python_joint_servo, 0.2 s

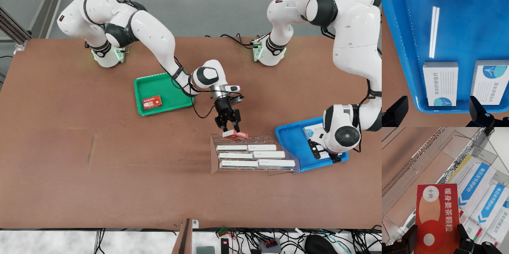R joints 60 61 -2 -58 -100 140 -6, 571 212 191, 92 30 -25, 2 61 79, 60. L joints -2 32 11 -102 26 130 67, 632 697 106, -9 41 -91, -98 -21 0, 88. Camera 848 28 1052, -34 -1 -94, 0 100 -1
right.servo_j([1.050, 1.064, -0.042, -1.018, -1.753, 2.437, -0.098])
right.gripper.move(0.060)
left.servo_j([-0.040, 0.565, 0.188, -1.781, 0.446, 2.267, 1.176])
left.gripper.move(0.088)

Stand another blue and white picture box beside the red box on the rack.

right.servo_j([1.034, 1.104, -0.043, -0.954, -1.744, 2.465, -0.115])
right.gripper.move(0.020)
left.servo_j([-0.031, 0.599, 0.189, -1.782, 0.446, 2.305, 1.171])
